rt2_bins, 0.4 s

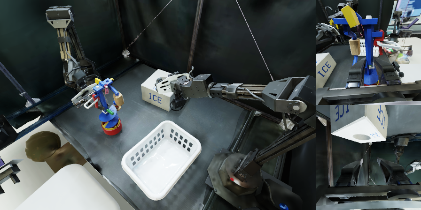R 136 -12 213, 45 78 -44, -88 47 -7, 46. L -142 90 184, 3 -99 -10, -100 -3 0, 18. Camera -345 -354 654, 54 42 -73, 62 -79 0

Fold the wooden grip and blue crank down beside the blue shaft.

0 128 128 128 128 128 128 59 128 128 128 128 128 129 255
